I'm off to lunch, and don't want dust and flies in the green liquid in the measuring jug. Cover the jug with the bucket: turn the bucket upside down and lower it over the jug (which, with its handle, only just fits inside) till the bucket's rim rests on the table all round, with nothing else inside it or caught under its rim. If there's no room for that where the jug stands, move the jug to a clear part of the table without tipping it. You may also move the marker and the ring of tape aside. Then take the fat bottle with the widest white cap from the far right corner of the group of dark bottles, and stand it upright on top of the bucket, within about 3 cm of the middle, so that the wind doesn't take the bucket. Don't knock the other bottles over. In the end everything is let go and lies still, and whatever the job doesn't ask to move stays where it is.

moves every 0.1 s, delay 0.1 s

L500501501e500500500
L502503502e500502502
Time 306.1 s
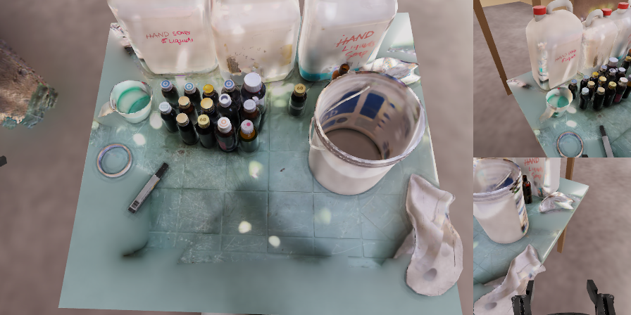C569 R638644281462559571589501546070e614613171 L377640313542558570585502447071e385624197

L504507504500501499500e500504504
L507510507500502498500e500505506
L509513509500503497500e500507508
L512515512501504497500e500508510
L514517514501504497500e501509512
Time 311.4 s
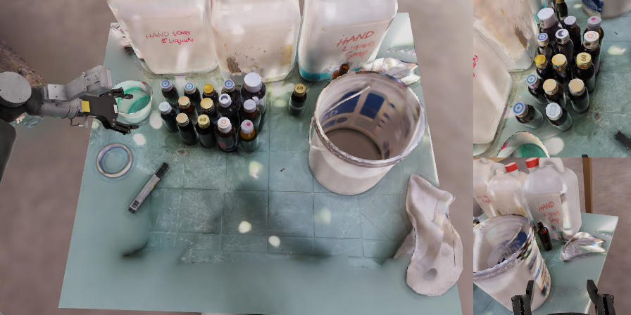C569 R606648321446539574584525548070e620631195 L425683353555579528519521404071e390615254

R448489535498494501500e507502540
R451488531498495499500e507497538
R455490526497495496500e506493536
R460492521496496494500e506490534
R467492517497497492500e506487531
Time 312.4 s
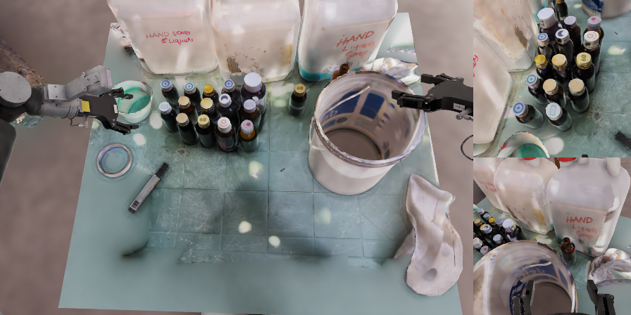C569 R572645342448559562583518552070e626623225 L425683353555579528519521404071e390615254

R501499502498501490500e503484509
R505500500497502491500e503485507
R506499500498502492500e502487505
R506499500499501494500e502490503
R504500499499501496500e501493502
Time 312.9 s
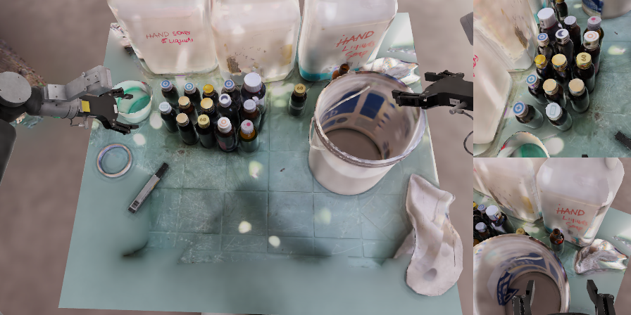C569 R574646343460569560587507549070e628616229 L425683353555579528519521404071e390615254

R503500499499501497500e501496501
Re500498500
hold
hold
hold
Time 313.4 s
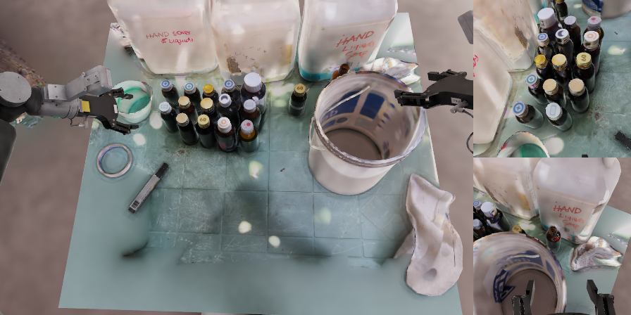C569 R575645343463571560587505548070e628615230 L425683353555579528519521404071e390615255

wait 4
R500506501500500500489 L500505502500500501483
R500512502501500500489 L499510505500500501483
R501513502500500500492 L499510504500500501489
R502514501499500500485 L499512503500499500480
R501514502500500500487 L499514503499500500482
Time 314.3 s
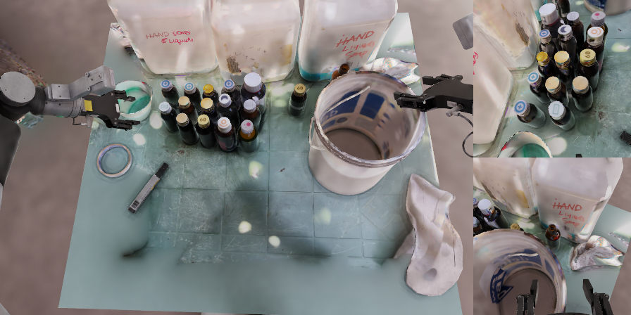C569 R575649343463571561587504548058e628615229 L425686355554579529519522404051e392616256

R499517501500500500492e501497499 L499517502499500500488
R499517501e501497499 L499515503
R502515501 L498516502
R502514501 L499516502
R502513500 L499515501e505500507
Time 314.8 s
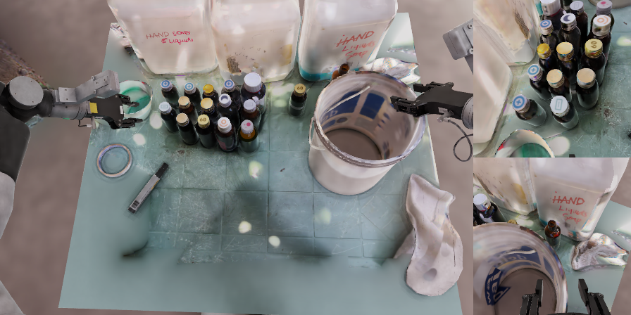C569 R575656344463570561587504549048e628614229 L425692357555579529519522404036e395619259

R502512500 L499512500e504499506
R501510500 L497510500
R500508499499500500460 L499505501500500501464
R500508498498500500460 L500503500499500501464
R500507498498500500466 L500502499499500500477
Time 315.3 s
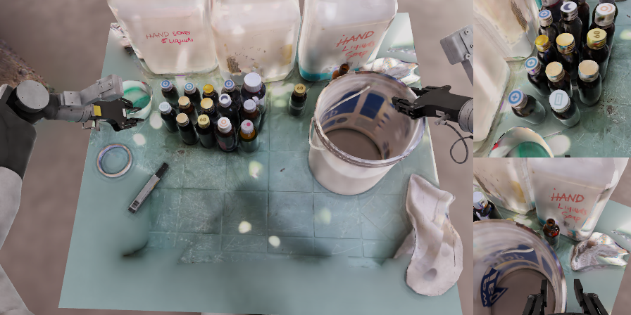C569 R575658345463570562587504548025e628615229 L424697358554579528519522404014e396620262

R500507498499500500485 L500501499500500500495
R500508497498500500489 L500501499500500500495
R500508497498500500489 L500501498499500500495
R500507497498500500489 L499501498
R500501497 L499495499
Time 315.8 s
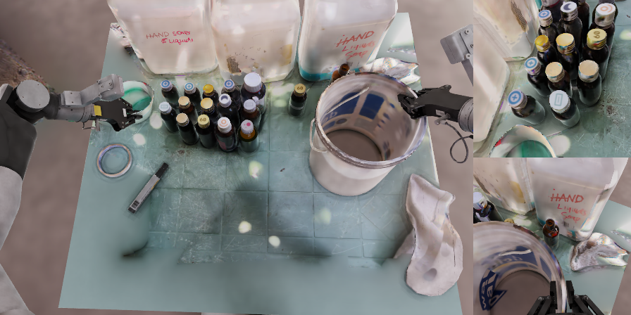C569 R575658345463569562587504548012e628615229 L424696358554579528519521404006e396619262

R500495497 L499489499
R500480498 L500474500
R499464500 L500460503
R499467504 L501469505
R499481504503500501490 L501485505
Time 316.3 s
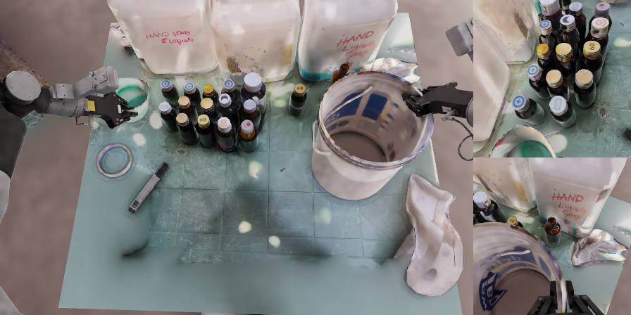C569 R575652343464572559588505548012e628614230 L424688357554580527519519404005e394616260

R499494502 L501496502
R499495502 L500496502
R500495502 L500496502
R499495502 L501496502
R499496502 L501497502
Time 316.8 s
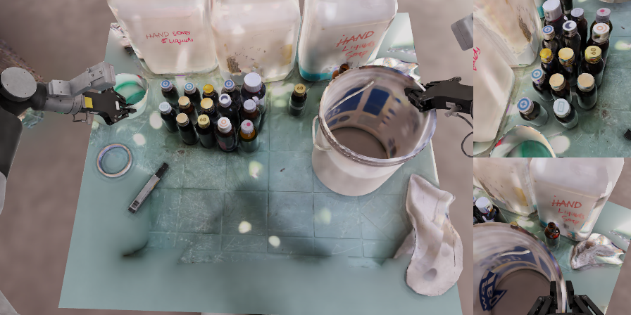C569 R575650344463571560588505548012e628614230 L424686357554580527519520404005e393615260

R499498501 L500498502
hold
hold
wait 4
R499498498500499500490 L500499494
R498497496500498500490 L500498488
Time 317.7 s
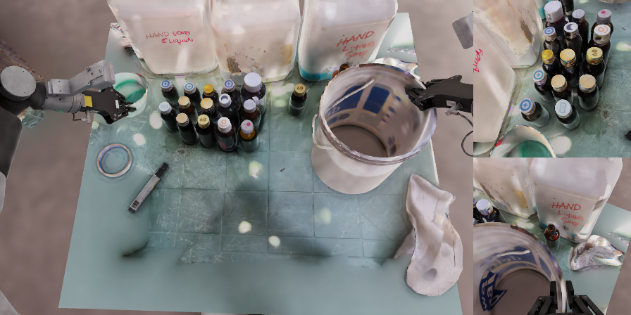C569 R575649344463571560587505548012e628614230 L424685357554579528519521404005e393615259

R499497496 L498500485500501500495
R500496497501498499490 L498501484
R499496496 L500500484
R499497495500498499490 L500500483
R498497495 L499501483499501501495
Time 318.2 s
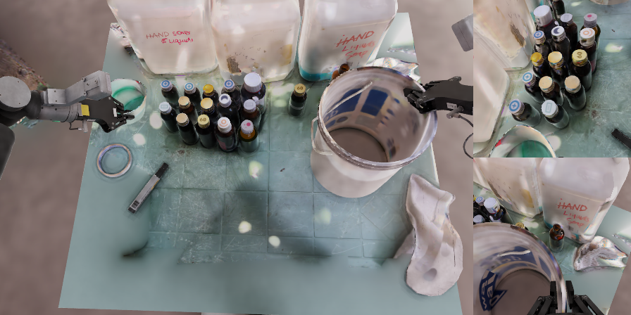C569 R573648342461570559586505551012e629612228 L424684351555579528518521404005e388613253

R499497496500498499490 L499501483
R499496496e502490497 L499501483
R500497496500499500490e502490496 L499501484500501500495
R500498495500498499490 L500501484
R499499495 L501501483
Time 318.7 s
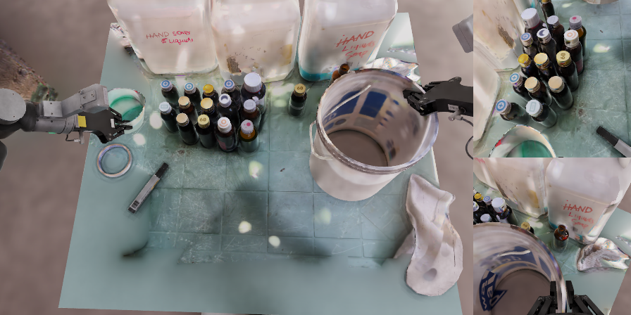C569 R572646340459570558584505554012e630609227 L424683344555579527516522404005e385611246

R499499495500498499490 L502502483499501500495
R499499495499498500490 L501502483e495491490
R499498495499498500490 L501502483e495491489
R499499495 L501500483499502501495
R500499495500498499490 L502500484
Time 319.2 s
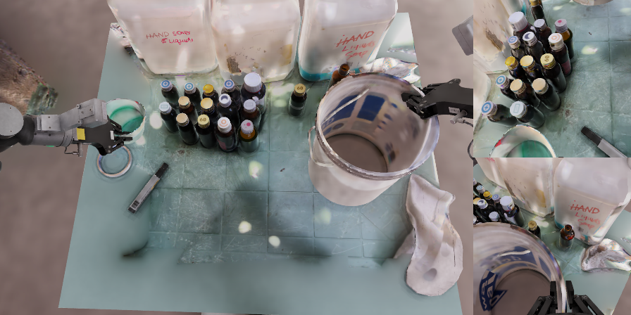C569 R571644337456570556582505557012e630608226 L425683336556579526515521403005e382608241

R500499496 L501501488
R500499497 L501502488
R499499497500499499490 L503502486
R499498496500498499490 L504503483499501500495
R499497496 L504503483
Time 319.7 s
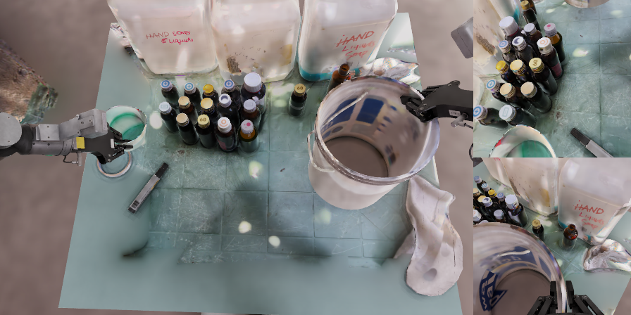C569 R569643335455570555580505560012e630607226 L427682330556579525513521403005e380606236

R499498496500498500490 L505502483500501500495
R499497496 L505502483500501501495
R500497496500498499490 L504502483499501501495
R500498497 L503503486
R500497497 L504503487499501500495
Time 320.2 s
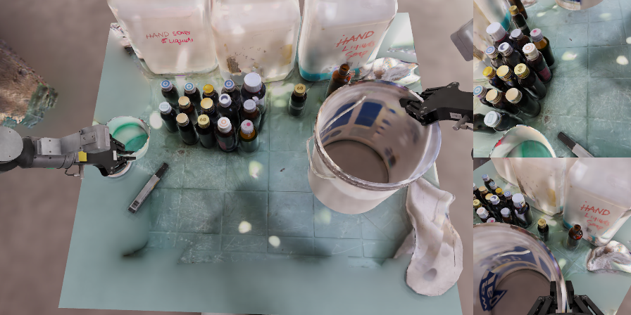C569 R568642333453570553578505563012e630606225 L429682324556579524511522403005e379604231

R499497496500499500490 L506503486
R499497496 L508503485
R499497496500498499490 L508503484499501500495
R499497496 L508503484
R499496497500498500490 L507502485499502501495
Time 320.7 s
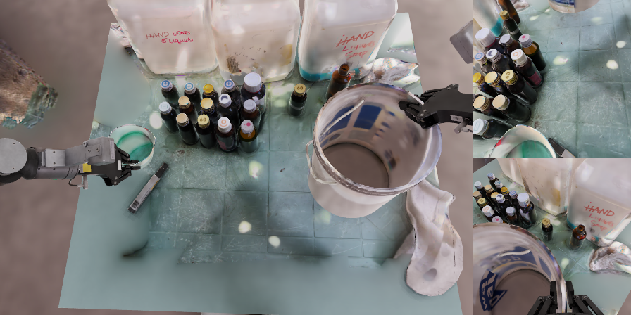C569 R567641331452571552576505565012e631605224 L433682318557579523510522403005e378602227

R498497496 L508502485
R500497498 L506503487
R499497497500499499490 L507504488
R499497497500498499490 L508504488499501500495
R498497497 L510503487
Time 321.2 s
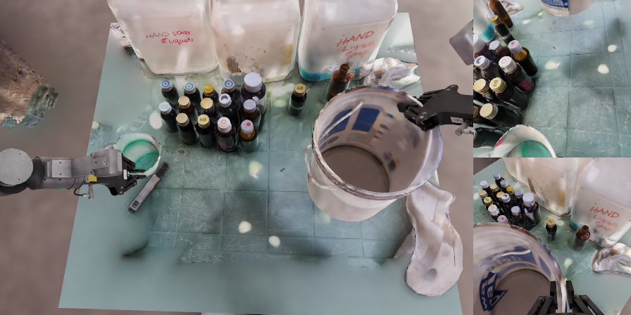C569 R566639330450571550574505567012e631605224 L437681312557579522508521403005e378600224

R499497497500498500490e501494498 L510503487
R499497496e501493497 L511504487499501501495
R500497496500499499490 L511504487
R499498496500498499490 L511503487500502500495
R499500496 L508503489
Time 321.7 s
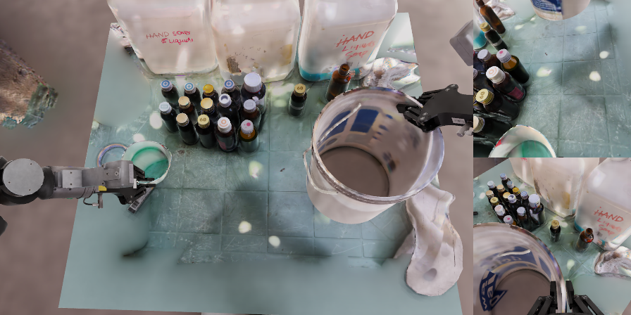C569 R564637328448570549572504569012e631603223 L443682307558579521506522403005e377600222

R499500497499499500490 L509504490
R499500496500499500490 L511504490
R498500495500498500490 L512504489499501501495
R498500495 L512504490
R499500495499498499490 L513504490499502500495
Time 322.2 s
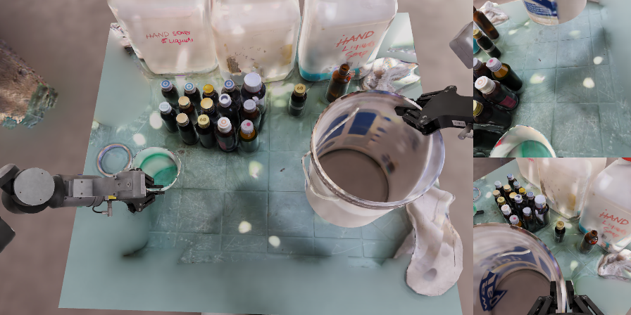C569 R563636326447570548570504572012e631602222 L448682303558579521505522403005e377599221

R499499496 L513504489
R499498497500499499490 L513504490
R498498497 L510504492
R498497497500498500490 L511504492499501501495
R499497497 L513504492
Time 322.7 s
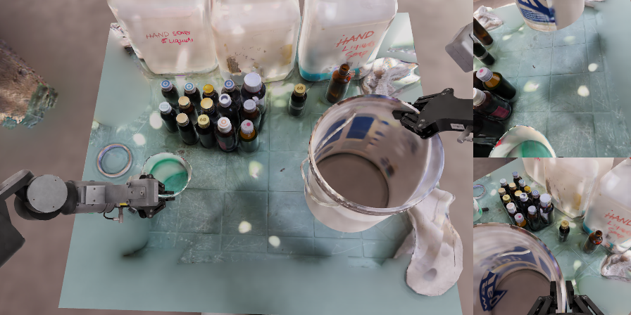C569 R561635324446571545567504574012e631602222 L454683300558579520504521402005e377599221

R499497498500499500490 L515504492499502500495
R499497497500498500490 L515505492
R498497496 L514505493
R499497497500499499490 L515504492500502500495
R498497497500498499490 L515504492
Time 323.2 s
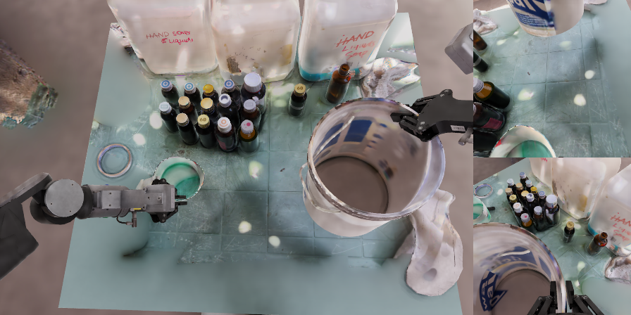C569 R560634322444570543565505576012e631602222 L461684298559579518502521402005e378601224

R499497497 L512504492
R498497497500499500490 L512505493
R498497497500499500490 L513505494499501501495
R498497496500498500490 L516505494
R498497496 L516504494
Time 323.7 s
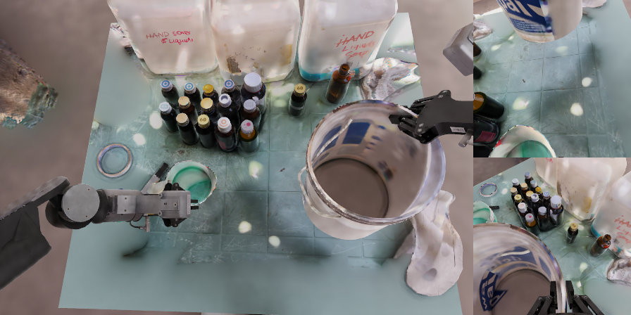C569 R558633321443570542562505578012e631602223 L467685296558579518501521402005e378603226

R498497497500498499490 L515505494500502500495
R498497497 L515505494
R498497498500498500490 L515505494
R498497498 L513504494
R498497498 L512505494499502500495
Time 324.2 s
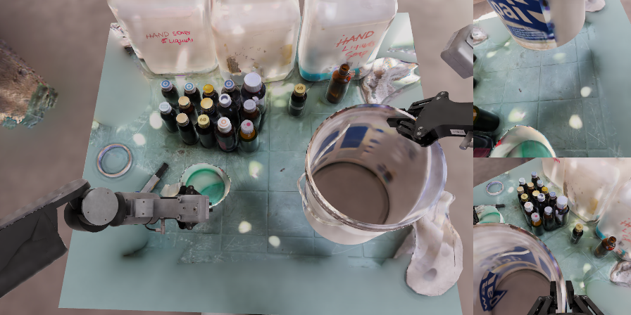C569 R557631319441571539559505580012e631602223 L474686294559579517499522402005e379606231

R498497497500499500490 L513506495
R498497496500498500490 L515506496
R499497497 L515506496
R498497498500498499490 L515505495
R498497497 L515505495499502500495
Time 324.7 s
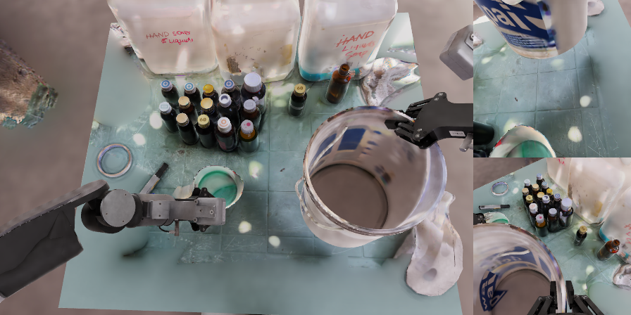C569 R555630317440571538557505582012e631602223 L481688294559579516498522402005e380609236

R497497498500498500490 L515505495
R498497498 L512506496
R497497497500498500490 L512507496
R497496496 L513508497
R496496495500498500490 L513509497500501501495
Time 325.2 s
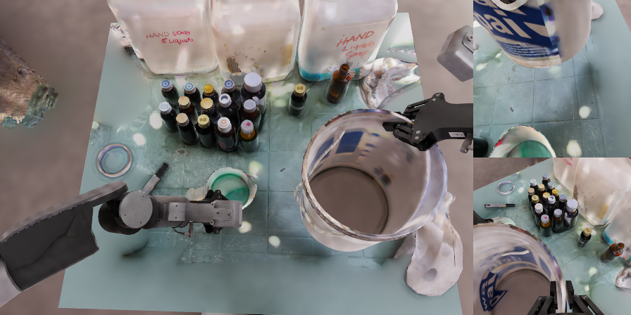C569 R553628316439571536554505584012e631603224 L488689293560579515497521402005e383613241

R495496495500497500490 L513509497
R496496496500497500490 L513509496499502500495
R497497498 L509506496
R495499495500498500490 L504507497
R492501492500496499490 L503508498
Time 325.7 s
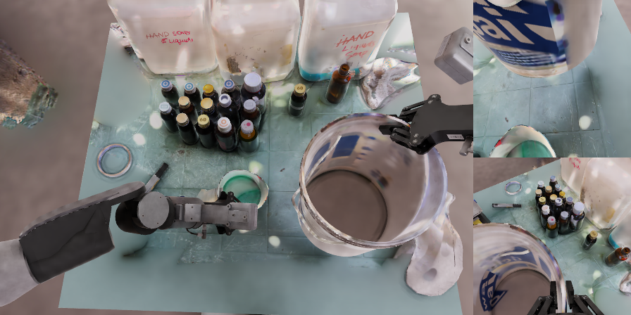C569 R551627313437570533550505586012e631603225 L494692292560579514495521402005e385616245

R493501493500496500490 L502507498
R494504494500496500490 L501508498
R492507492500496500490 L499510498
R494507494499497499490 L499509497
R494509493498497499490 L500506497
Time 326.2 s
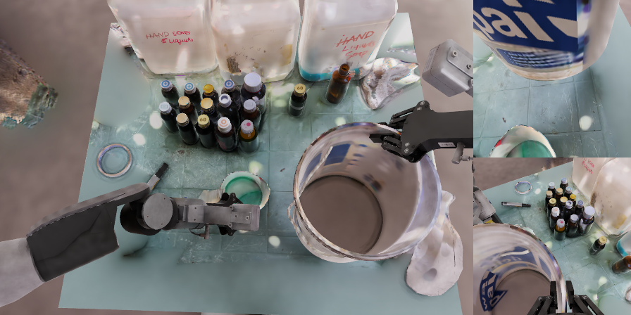C569 R547627310435570529544503590012e631603225 L494695292560579514495521402005e386618246

R492510492499496500490e500497501 L500505498
R494508494499496500490e500496499 L500504498
R495508495499497499490 L500504498
R494508494500496499490 L500504498
R494508494500497500490 L500504497
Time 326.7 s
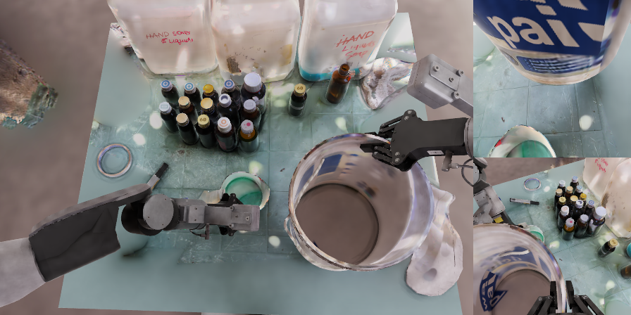C569 R543630307433570524538504593012e630603226 L494696292560579514495521402005e386618246

R494509494499497500490 L499503497500500501525
R493511493498496499490 L499503497500500501525
R494510494498497499490 L499503497500500501520
R493509494499497500490 L499504496
R492511493499496500490 L499503497
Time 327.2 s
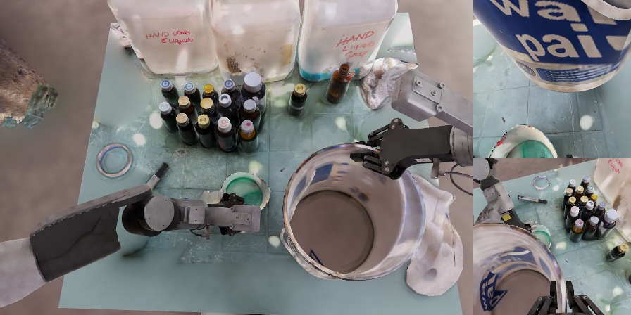C569 R540633304432570520532504595012e630603227 L494697292560579515495522402029e386618246

R494511494499497500490 L500501498
R494511494499497500490 L499498499
R493512493499496499490 L499496499
R494510494499497499490 L499497500
R493510493499497500490 L498492500
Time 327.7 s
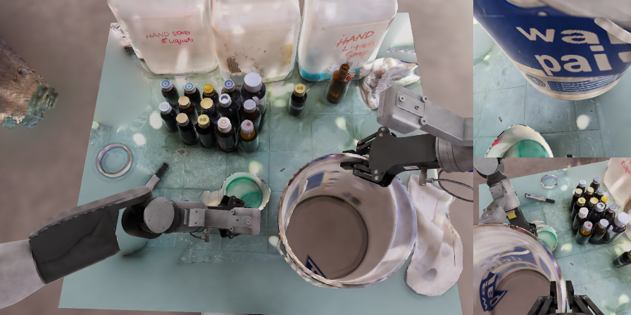C569 R537636302431570517526503596012e630604228 L494697291559579514495521402029e386618246

R492512493499497500490 L496487499
R494511495 L497489500
R496508496499498499490 L497489499500500499507
R497508497499498499490 L495488497499500498507
R495508495498497500490 L494485498500500497505
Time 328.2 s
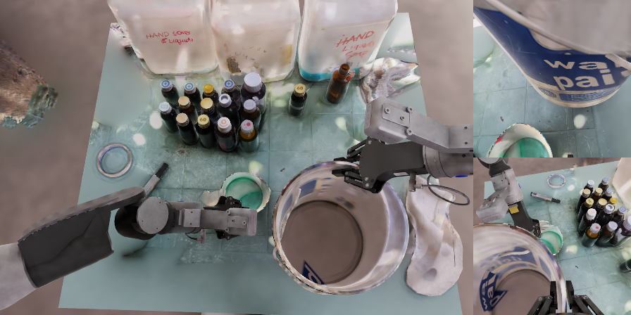C569 R533639300430570513522503598012e630606230 L493692290560579513495520402033e384616244

R495509495 L494485497
R497508497499499500490 L496489498500500498500
R497508497499498499490 L496490496499500496513
R496509496 L494490493499500494513
R495509495499498500490 L492491492498500493509
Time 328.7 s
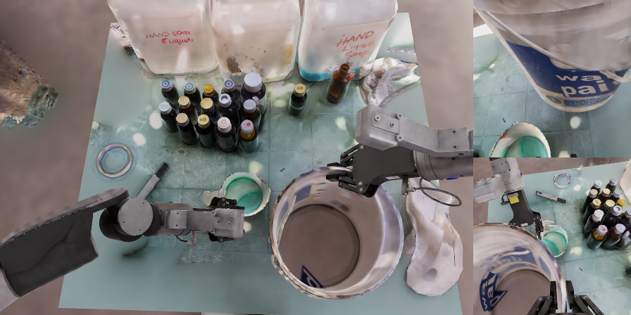C569 R531642299430570510518504598012e629607231 L491686287564576512495520402044e382611238

R496509496 L492492491498500493500
R495511495499497500490 L494496490497500491508
R493512494499496499490 L495499487496500489507
R494511494498496499490 L494502488496500491505
R494511495499497500490 L494502488496500491508
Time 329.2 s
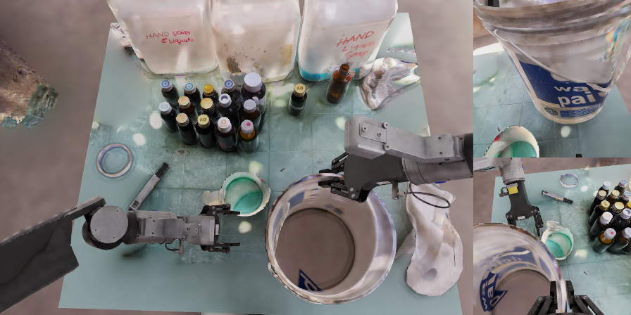C569 R528645297429570507513503599012e629608233 L488683282576564508497516401055e379607231

R494512495499497500490 L496501486496500489507
R495512495 L495503487496500490505
R494511494499497499490 L496504488496500489507
R493513495499497499490 L497504487496500488507
R494511494 L497506488496500491500
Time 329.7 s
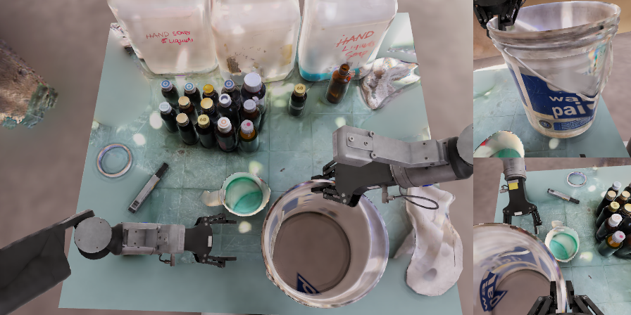C569 R525649295429571503508503600012e628610235 L487682276588548504498511401066e379607228

R496510495499498500490 L500509492497500493500
R497510497 L504512496497500492500
R496511496499498500490 L506514496497500492500
R496511496 L505515495497500492500
R497511497498499499490 L505515496497500492500
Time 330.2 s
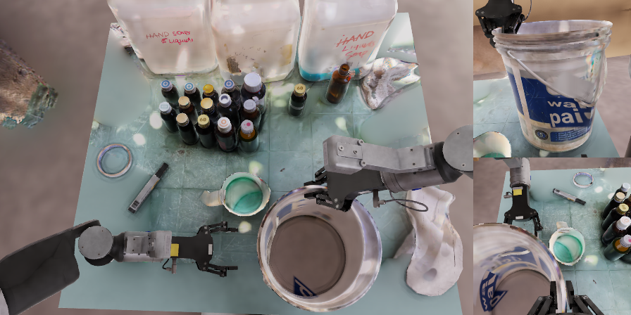C569 R523652293429570501504503600012e627612237 L489687272594534501499506400068e380612231

R498511498 L505515497497500493500
R499510497499499499490 L506515497498501494500
R499510497 L506515497498501493500
R499509498 L506513497498500494500
R499511498 L505513497497500494500
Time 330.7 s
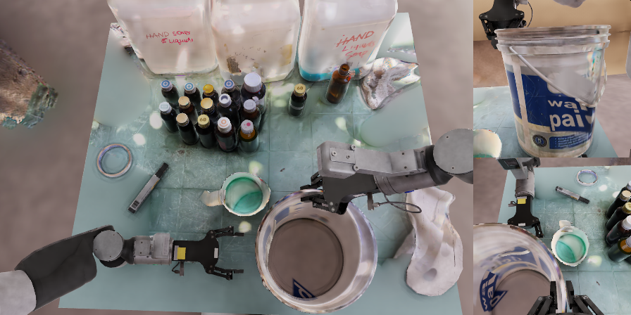C569 R521656293429571499503503600012e626613237 L491693271598522499498503400068e384621236

R500512499 L505513497497500493500
R501510499 L504512498498500496500
R501509499 L502507498
R501509499
R501509498499500499529
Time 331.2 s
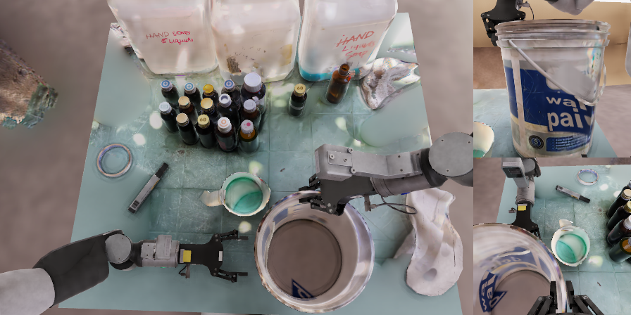C569 R521658293429570500502503600012e626614238 L493698270599515498498499400068e387628239

R502508498498499499529
R502507498498500499523
R502507498499500499506
R502507498
R502507498
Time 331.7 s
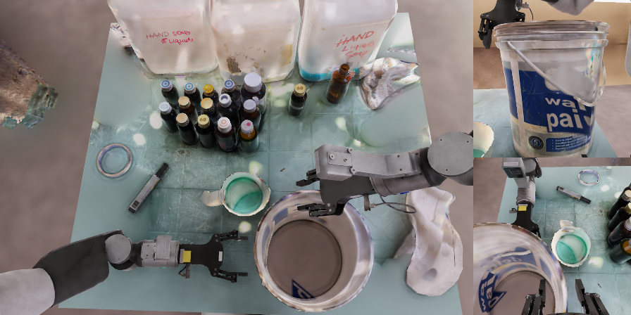C569 R521658293428570499501503600039e626614238 L493698269599515498498499400068e387628239

R502506498
R502506498
R502506498
R502504498
R502502498
R502496498
R502490498
R501485500
R501485502
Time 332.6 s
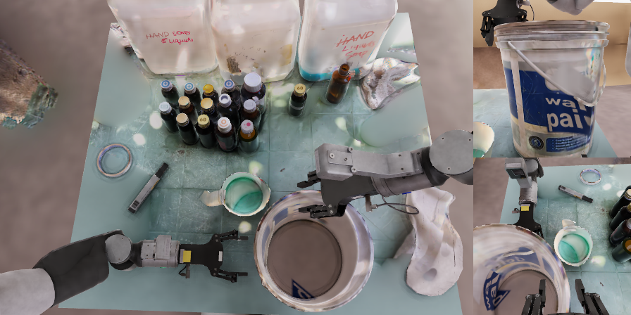C569 R521656292429570498501505600039e626613238 L493698270599515498498499400068e387628239

R501485502501501500531
R501484501500501500531
R501484501500500500521
R500484502501500500505
R500486502
